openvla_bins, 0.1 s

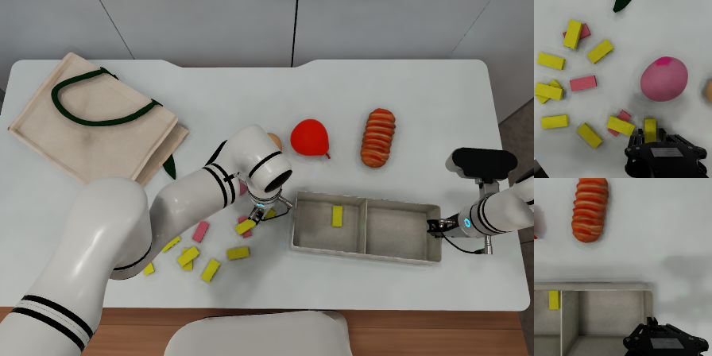R 347 112 773, 2 30 95, 99 10 -5, 2. L -3 70 839, 1 29 96, 57 -79 23, 32. Camera 841, -1 -30 -96

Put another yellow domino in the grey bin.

128 128 128 128 128 128 0 128 128 129 128 128 128 130
